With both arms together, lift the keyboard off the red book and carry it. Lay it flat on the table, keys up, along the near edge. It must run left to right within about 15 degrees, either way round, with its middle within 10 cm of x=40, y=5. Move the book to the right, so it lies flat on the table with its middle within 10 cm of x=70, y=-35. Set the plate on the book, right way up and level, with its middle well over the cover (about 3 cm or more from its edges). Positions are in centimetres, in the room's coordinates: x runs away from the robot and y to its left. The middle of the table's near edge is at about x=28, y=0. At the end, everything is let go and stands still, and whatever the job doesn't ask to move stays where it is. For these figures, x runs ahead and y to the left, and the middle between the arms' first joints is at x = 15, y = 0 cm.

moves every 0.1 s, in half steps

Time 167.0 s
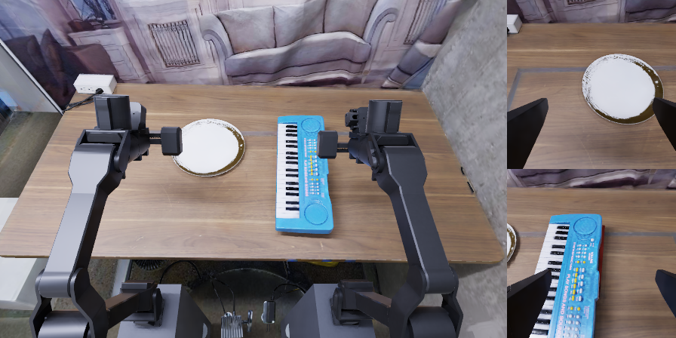C556 R561638368498565576600500503086 L439636366500562578600499501086

R500506503496496495500 L512506504498506503500
R502516504491490488500 L524512505495514506500
R504528508484480481500 L547526510490528513488
R506536512479472474500 L564536515487538518488
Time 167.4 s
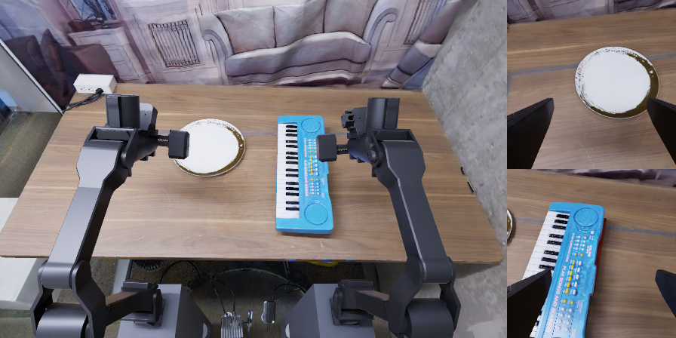C556 R562642369497571571599491513086 L445640367506566575599505488074

R508548513473462470500 L586546519485550524486
R509556514470454467500 L596554522484556525491
R508558516468448469500 L605560523484560528483
R508562519469446472500 L604560525485562526493
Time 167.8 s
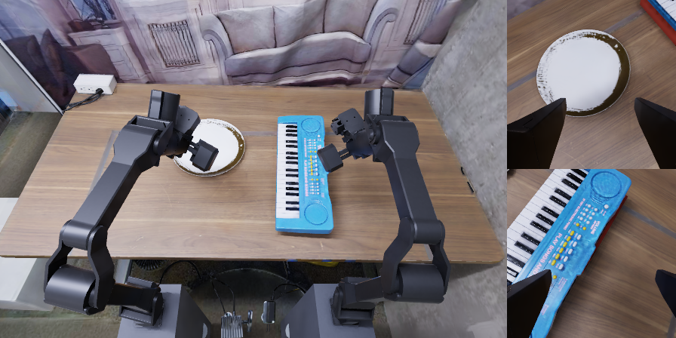C556 R564654372492585552585479548086 L465652371520577561585517450050

R508562519470444477500 L608560526485562526482
R508562519472440481500 L608560526486562525493
R508560519472438487500 L611564525486564525482
R508564519472436491500 L611562525488564523493
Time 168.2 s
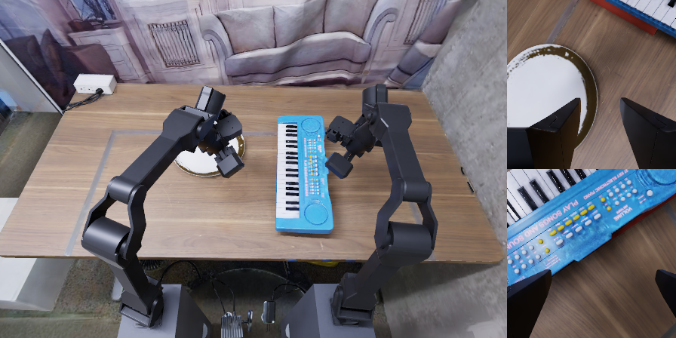C556 R565666375484594529555484582086 L486665377529587540551522417026

R508564519475436496500 L611564525489564522481
R510562517479436502500 L614564525490562520493
R508554516484444505500 L599558524491554516488
R505548514485450506500 L587548520492548514500
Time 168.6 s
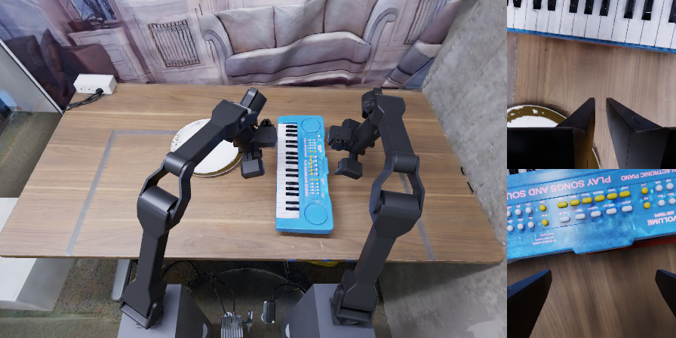C556 R567678378474596507517498598086 L508678381530593521510519402005

R504534511491468506500 L559534514494532508491
R502522507494478505500 L540520510496522505500
R500508503498490503500 L519510504499510502500
R499502502 L506502502
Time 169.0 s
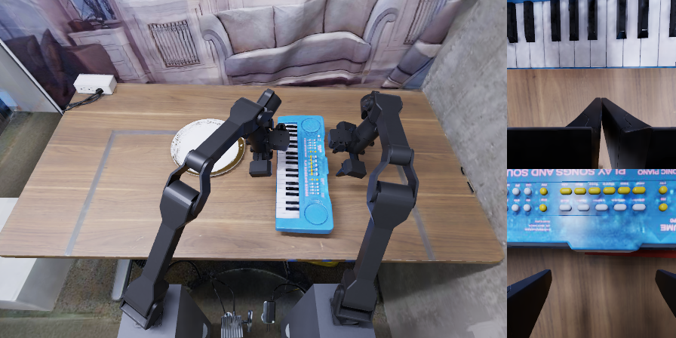C556 R568682379470595499504502600086 L515682383529595514496516401000

hold
hold
hold
R503504502 L507498500
R502506504 L520500500503500500500
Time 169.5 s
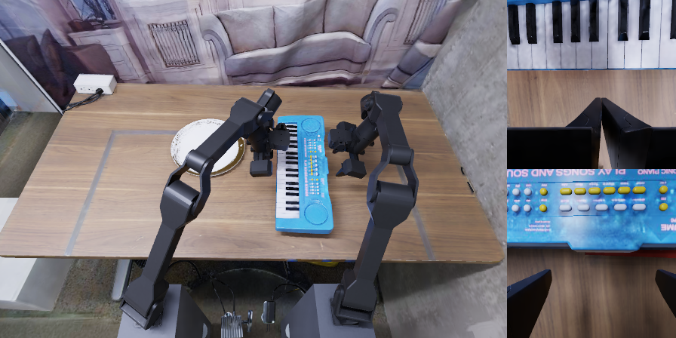C556 R568682379470595499504502600086 L515682383529594515496516401000

R498520503 L520510500
R492528501497500500500 L516522499
R487532500 L509530502
R488530499 L509532502503500500500
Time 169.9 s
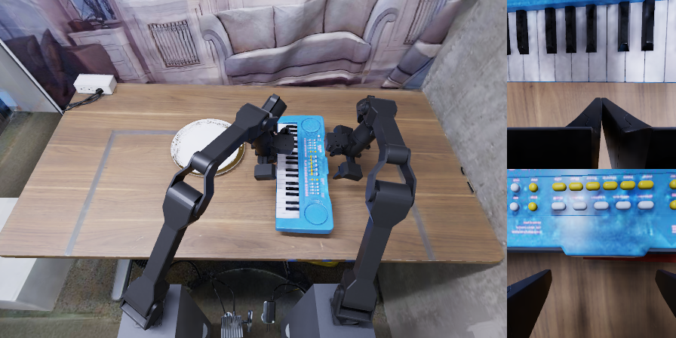C556 R567688380470595498504503600086 L518687383529594516496518402000

R490524500 L510526500
R489520502 L513522500
R484522501 L516520499503500500500
R484520498497500500500 L516520499
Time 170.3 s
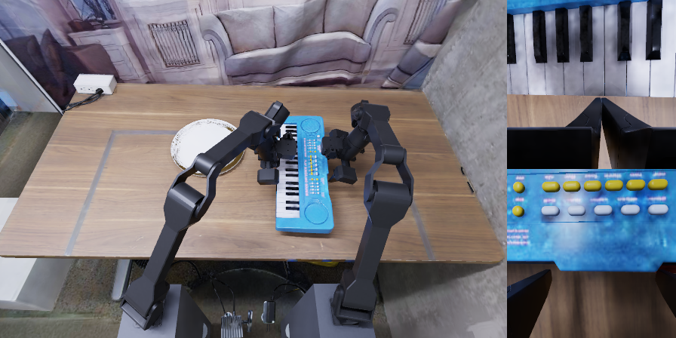C556 R565692380471596498504503600086 L521691382530594518496520402000

R486514499 L513518500
R483510500 L518508499
R484508498 L517508498
R484504498 L514506495
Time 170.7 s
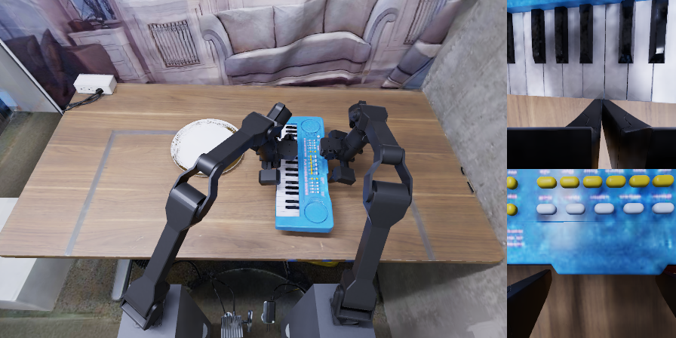C556 R565693380473596499505503600086 L521691383528594519497520402000

R484504498 L514508495
R484502498 L512508497
R484504498 L515506496
R481504498 L515506496
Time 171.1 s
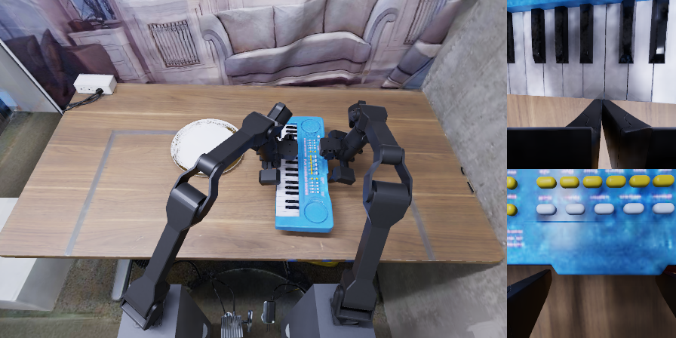C556 R565693380474596499505503600086 L521691383527594519497520402000

R482506497 L514506495
R482504497 L512506497
R484504498 L514508495
R482504497 L515508494
R481496498 L515500494
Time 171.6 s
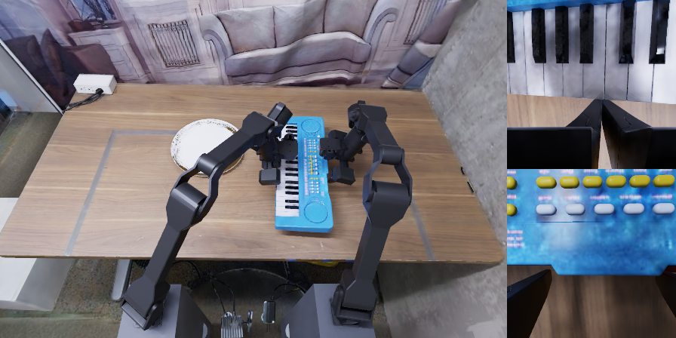C556 R565693380474597499506503600086 L521691383527594519498520402000

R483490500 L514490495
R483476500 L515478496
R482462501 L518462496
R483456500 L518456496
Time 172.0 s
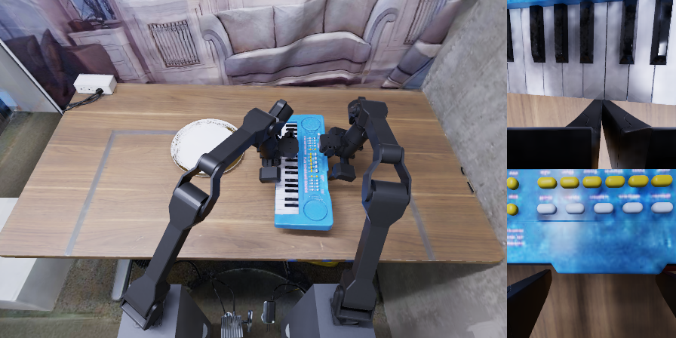C556 R564689380474597497506504600086 L521689384525595518498519402000

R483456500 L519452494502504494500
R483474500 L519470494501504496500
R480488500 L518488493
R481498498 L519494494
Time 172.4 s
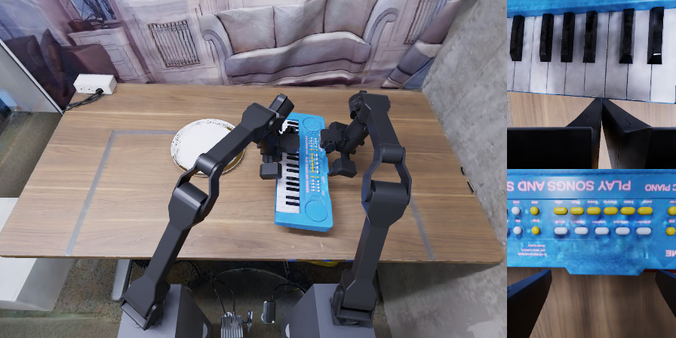C556 R561684380471596498505503600086 L522684383528594519497521402000

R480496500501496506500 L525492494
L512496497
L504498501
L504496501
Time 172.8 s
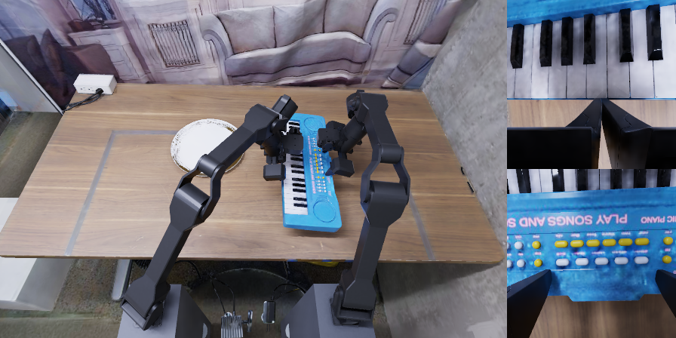C556 R560683380470595498504503600086 L524684382530594519497521402000

L503498502
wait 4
L501504498500500500500
L500508500
L500518500
R498502499 L500522500
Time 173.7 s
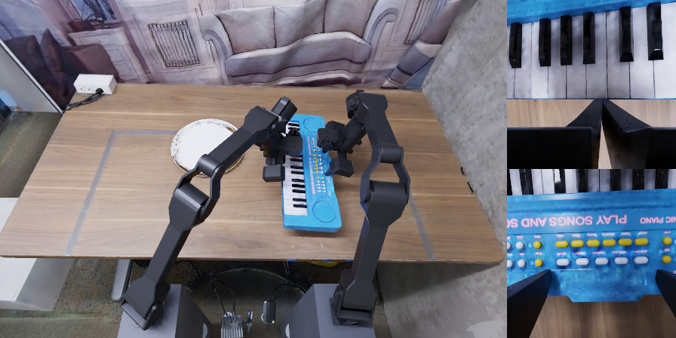C556 R560683380470595498503503600086 L524686382530594519497521402000

L500522500
L498522499
L498518499
R502502501 L500512500
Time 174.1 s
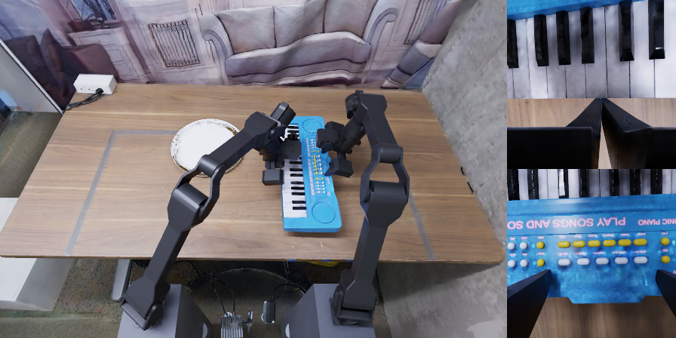C556 R559684380470595498503503600086 L524690382530594519497521402000

R507492500 L497508500
R510480500 L493504500
R533482500501498498500 L490504500
R552490501503494500500 L488502499
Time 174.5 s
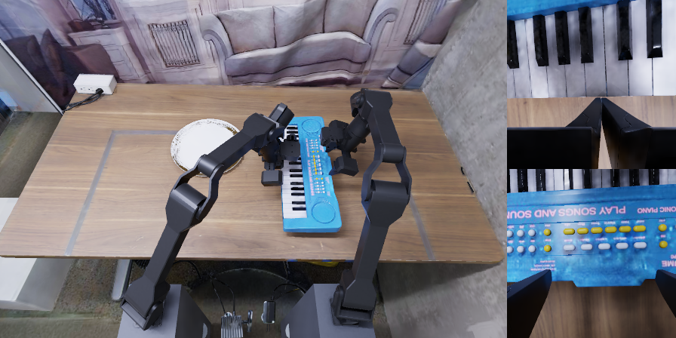C556 R564682380470595496502505600086 L523691382531593519496521402000

R543518502 L490506497
R522538501 L490508497499496502500
R500548500 L495512496499494502500
R493548502 L498510496
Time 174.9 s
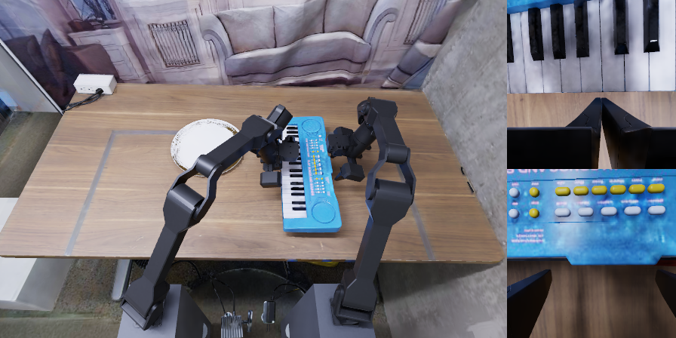C556 R568690379470595496501505600086 L523691381531593519498521402000

R489532502 L501510496499496502500
R484522501 L497510498
R490508500 L497506498
R492502501 L497504500
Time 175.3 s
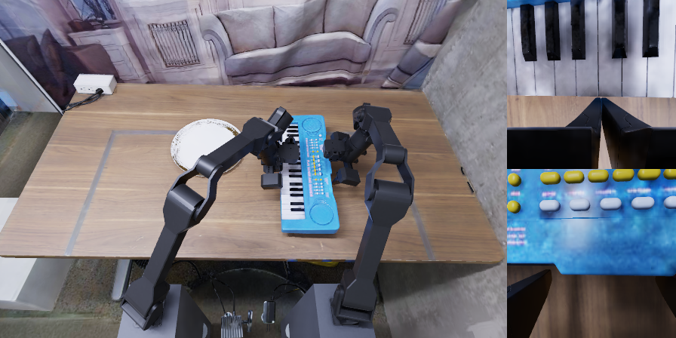C556 R567694379471596496501504600086 L523693380530593519499520402000

R495496504 L497504500
R495496504
R495498504
R496498502
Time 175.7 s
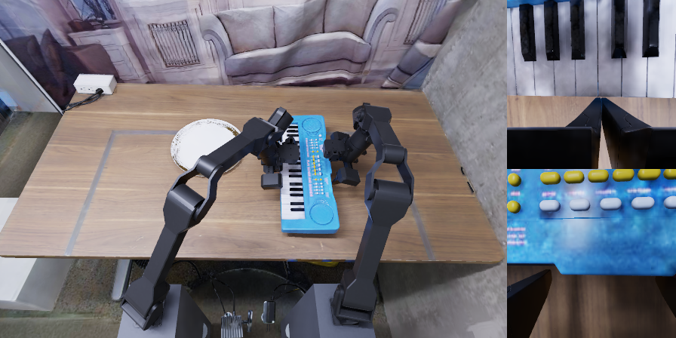C556 R567694379471596496501504600086 L523693380530594519499520402000

R497498500
R496498502
R496496502
R496498502
hold
R497498500
R497496500
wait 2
R494498501 L502498501
R497498500
